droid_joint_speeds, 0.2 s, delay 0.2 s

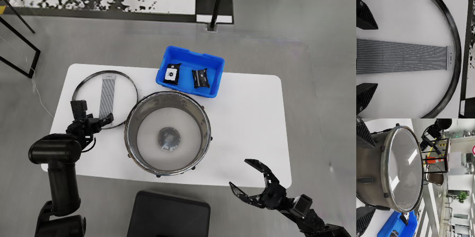R joints 47 -63 -19 -123 -46 -8 37, 344 -191 221, 46 85 -26, 88 -48 0, 92. L joints -8 18 18 -108 22 78 3, 490 427 38, 60 13 -79, 22 -97 1, 88. Camera 304 7 861, 28 5 -96, 19 -98 0

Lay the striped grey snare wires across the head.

[0.00, 0.00, 0.00, 0.00, 0.00, 0.00, 0.00, 0.11, 0.02, 0.00, -0.02, 0.05, -0.01, -0.06, 0.00, 0.15]
